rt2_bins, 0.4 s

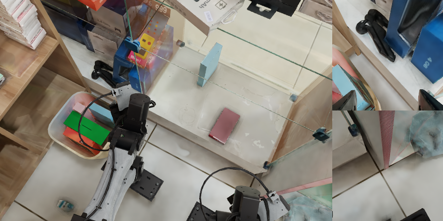R 92 -215 172, 53 -27 -81, -45 -90 1, 98. L 182 307 139, 48 66 -58, 79 -61 -4, 53. Camera -73 -11 1065, 30 18 -94, 51 -86 0

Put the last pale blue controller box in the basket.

0 128 128 128 128 128 128 0 182 63 143 127 128 40 116
